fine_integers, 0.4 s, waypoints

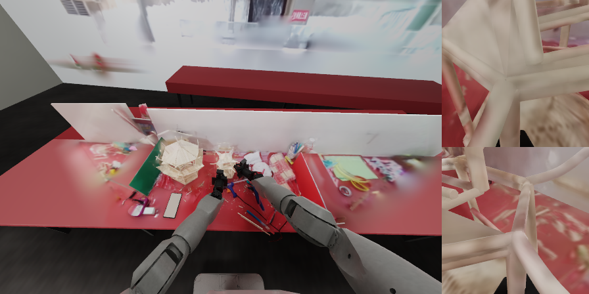R 756 -41 71, 71 67 -22, 68 -73 -1, 8. L 698 54 68, 96 -15 -22, -15 -99 1, 8. Base. Camera 158 61 904, 68 0 -73, 0 -100 0
75640,-4098,7128,-19984,-7741,-15952,825,69842,5394,6765,23773,-1701,18928,814,0,0,0

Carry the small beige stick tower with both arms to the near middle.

75569,-4268,7242,-20050,-7845,-15940,0,69755,5257,6992,23814,-1765,18775,0,-9,-5,0
